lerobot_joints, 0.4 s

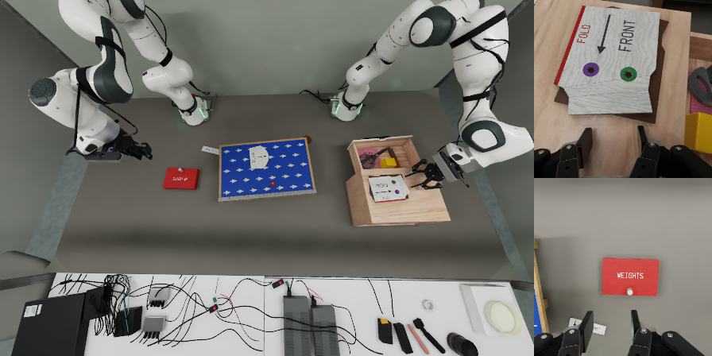R joints 19 -12 -16 -114 -3 103 6, 500 -508 396, 0 1 -100, 0 -100 -1, 43. L joints 33 15 -6 -112 -33 115 120, 561 684 219, 14 -51 -85, -97 -26 0, 52. Camera 833 38 1054, -33 -4 -94, 0 100 -4
{"right_j1.pos": 19.0, "right_j2.pos": -11.6, "right_j3.pos": -15.9, "right_j4.pos": -113.8, "right_j5.pos": -3.3, "right_j6.pos": 102.7, "right_j7.pos": 5.5, "right_grip.pos": 49, "left_j1.pos": 33.3, "left_j2.pos": 15.4, "left_j3.pos": -5.5, "left_j4.pos": -111.7, "left_j5.pos": -33.4, "left_j6.pos": 115.4, "left_j7.pos": 120.1, "left_grip.pos": 58}

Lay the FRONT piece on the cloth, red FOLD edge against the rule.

{"right_j1.pos": 19.0, "right_j2.pos": -11.4, "right_j3.pos": -15.9, "right_j4.pos": -113.7, "right_j5.pos": -3.5, "right_j6.pos": 102.7, "right_j7.pos": 5.5, "right_grip.pos": 49, "left_j1.pos": 32.7, "left_j2.pos": 16.3, "left_j3.pos": -5.8, "left_j4.pos": -110.9, "left_j5.pos": -33.5, "left_j6.pos": 115.7, "left_j7.pos": 119.6, "left_grip.pos": 57}
